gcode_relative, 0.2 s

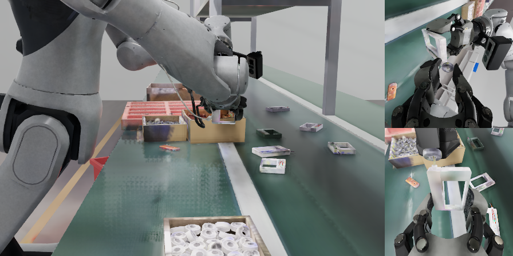R 386 -134 129, 11 90 -41, 99 -12 0, 60. L 374 -86 193, -6 -88 -47, -10 -47 88, 19. Camera 282 -1275 309, 2 98 -19, 100 -2 0

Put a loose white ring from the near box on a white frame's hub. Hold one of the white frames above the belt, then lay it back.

T1 G91 G1 X0.3 Y0.0 Z0.4 A0.0 B0.0 C0.0 S20.8
T2 G91 G1 X0.8 Y-1.7 Z1.6 A4.7 B0.1 C-1.7 S0.0
